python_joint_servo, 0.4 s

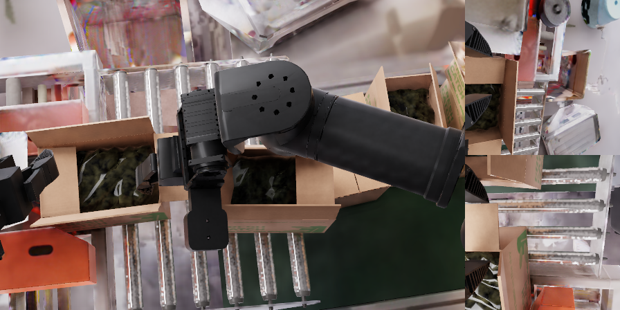R joints -64 -15 82 -72 35 -29 66, 428 63 279, 2 23 -97, 6 97 23, 67. L joints -14 41 -3 -115 109 69 62, 465 242 382, 55 -18 -82, -7 -98 17, 45. Camera 200 19 1209, 27 -5 -96, -18 -98 0
right.servo_j([-1.113, -0.260, 1.428, -1.261, 0.606, -0.498, 1.146])
right.gripper.move(0.067)
left.servo_j([-0.247, 0.717, -0.058, -2.000, 1.896, 1.205, 1.084])
left.gripper.move(0.045)

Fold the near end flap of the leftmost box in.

right.servo_j([-1.118, -0.262, 1.415, -1.268, 0.590, -0.503, 1.147])
right.gripper.move(0.068)
left.servo_j([-0.248, 0.725, -0.065, -2.002, 1.898, 1.200, 1.081])
